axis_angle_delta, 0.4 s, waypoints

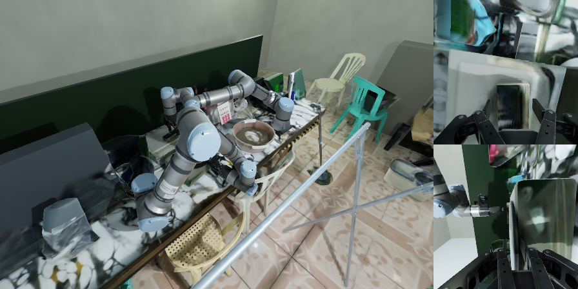R 2 -198 885, -99 -15 0, 0 0 -100, 28. L -359 -206 886, 0 1 -100, 98 21 0, 77. Camera 629 -682 1720, -56 49 -67, 66 75 1

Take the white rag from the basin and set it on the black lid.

right position: 4.0 0.1 0.4; rotation: 0.70 -0.21 0.68 0.1; gripper: 2.9
left position: 1.9 2.7 7.1; rotation: 0.02 -0.02 1.00 4.6; gripper: 7.7
